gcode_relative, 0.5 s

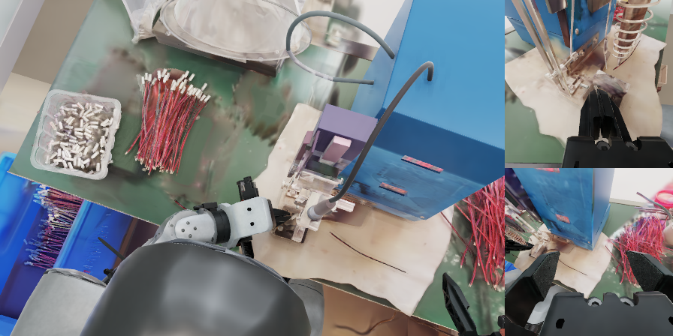R 160 -278 183, 73 34 -59, 35 -93 -10, 82. L 177 -38 37, 43 -77 -47, -87 -49 1, 0. Camera 100 -7 712, 20 6 -98, 30 -95 0

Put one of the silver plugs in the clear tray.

T2 G91 G1 X2.8 Y-2.1 Z-4.8 A3.7 B1.9 C0.2 S14.0
